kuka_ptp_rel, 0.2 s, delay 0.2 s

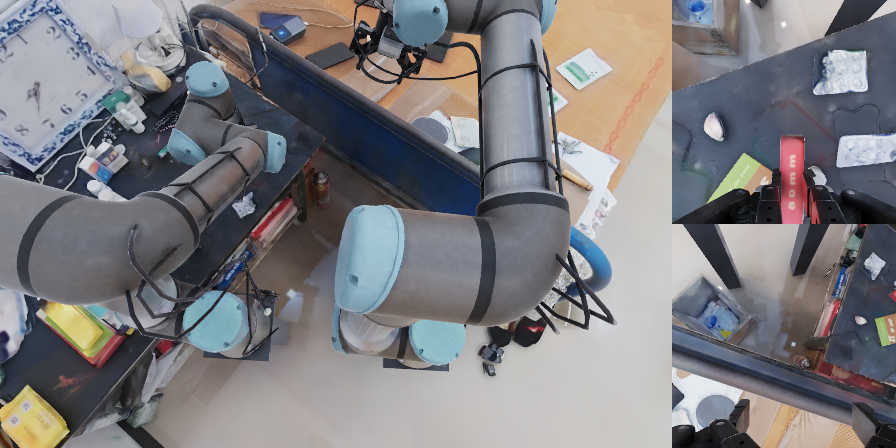R joints 87 -83 86 -90 -83 11, 536 -83 1000, -4 13 -99, 25 96 12, 88. L joints 78 -85 127 -133 -90 -47, 449 262 761, 0 0 -100, -58 81 0, 21. Camera -32 -13 1698, 30 1 -95, 5 -100 1

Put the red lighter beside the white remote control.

L: PTP_REL {A1 3.55, A2 3.70, A3 -4.80, A4 0.92, A5 -0.14, A6 17.28}
L: GRIP(0.1)
